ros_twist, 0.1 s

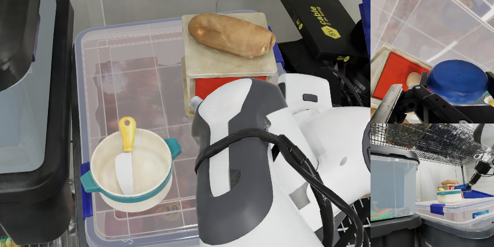R 656 -110 325, 59 32 -74, -61 77 -16, 73. Camera 147 4 1030, 62 -5 -79, -8 -100 0

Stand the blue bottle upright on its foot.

twist: {linear: {x: -0.004, y: -0.019, z: -0.045}, angular: {x: -0.01, y: 0.00, z: 0.06}}
gripper: {position: 0.033}
